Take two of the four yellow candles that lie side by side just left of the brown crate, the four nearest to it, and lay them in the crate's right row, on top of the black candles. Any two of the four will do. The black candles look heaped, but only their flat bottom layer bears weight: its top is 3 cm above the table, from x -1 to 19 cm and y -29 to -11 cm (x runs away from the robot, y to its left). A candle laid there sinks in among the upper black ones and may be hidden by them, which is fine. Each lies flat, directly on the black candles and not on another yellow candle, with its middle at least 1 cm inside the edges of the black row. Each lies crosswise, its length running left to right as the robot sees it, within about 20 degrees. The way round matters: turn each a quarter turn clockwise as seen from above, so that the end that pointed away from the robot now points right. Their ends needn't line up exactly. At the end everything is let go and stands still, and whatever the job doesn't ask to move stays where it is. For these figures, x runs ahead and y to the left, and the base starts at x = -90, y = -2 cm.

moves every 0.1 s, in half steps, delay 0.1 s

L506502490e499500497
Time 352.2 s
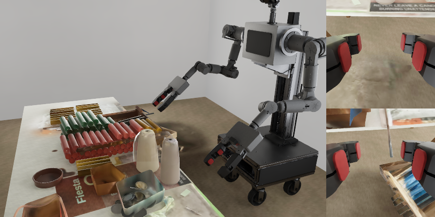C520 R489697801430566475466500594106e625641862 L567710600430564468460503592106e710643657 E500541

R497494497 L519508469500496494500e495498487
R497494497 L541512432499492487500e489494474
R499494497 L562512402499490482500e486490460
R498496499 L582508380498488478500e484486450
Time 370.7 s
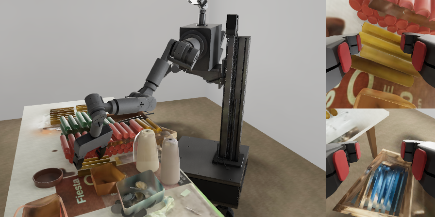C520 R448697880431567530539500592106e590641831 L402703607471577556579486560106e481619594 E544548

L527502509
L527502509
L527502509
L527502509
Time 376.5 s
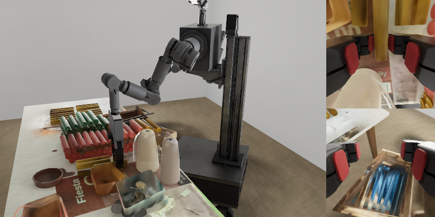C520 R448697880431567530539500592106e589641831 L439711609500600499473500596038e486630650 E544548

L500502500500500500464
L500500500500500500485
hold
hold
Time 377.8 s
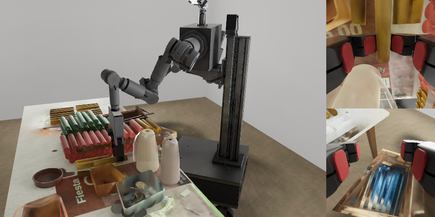C520 R448697880431567530539500592106e589641831 L440705610500600500473500596006e484628650 E544548

L498470499
L498472499
L498476499500502500497
L496476498e478480510
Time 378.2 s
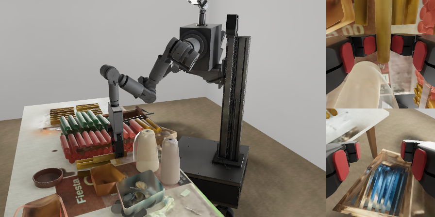C520 R448697880431567530539500592106e589641831 L439699610500600500473500596006e480626649 E544548

L494474498500504500497e474476515
L492472499
L494472499500502500497
L496476498
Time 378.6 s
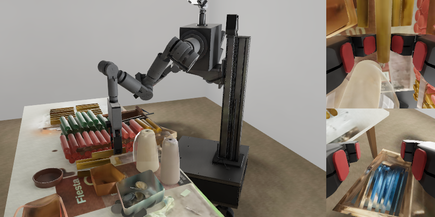C520 R448697880431567530539500592106e589641831 L438693610500600500475500597006e475622651 E544548

L494476498500504500497e478476510
L494474498e476472516
L493470497500502500497
L493472497
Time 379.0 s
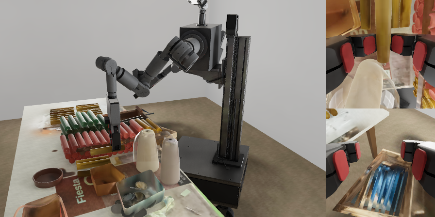C520 R448697880431567530539500592106e589641831 L437688609500600500477500597006e471618651 E544548

L494476498500502500497
L494476498500504500497e480470517
L496474498e476464525
L493472497499502502497
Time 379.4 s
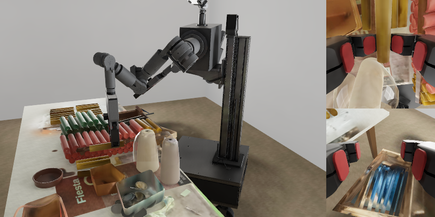C520 R448697880431567530539500592106e589641831 L436682608500600499479501598006e467614652 E544548

L494472499
L496476498500504500497
L498488499e487476514
Le492480518
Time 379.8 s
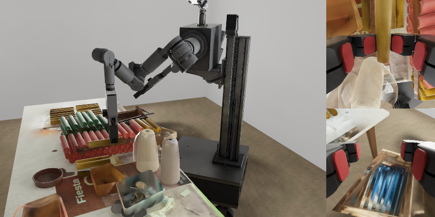C520 R448697880431567530539500592106e589641831 L435678607500600499481500598006e464610653 E544548

hold
hold
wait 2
L489498506502502501497e498498499
L462492527502510505497e498496504
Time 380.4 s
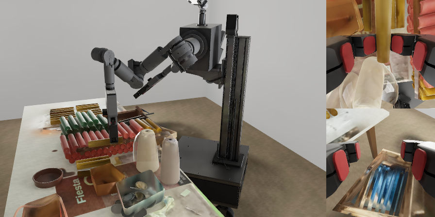C520 R448697880431567530539500592106e589641831 L435678608500600500482500598006e464608655 E544548

L430484557502520510497e501496509
L409478591506532511497e499494513
L402472626509540510497e496492514
L410466657510546511497e497490518
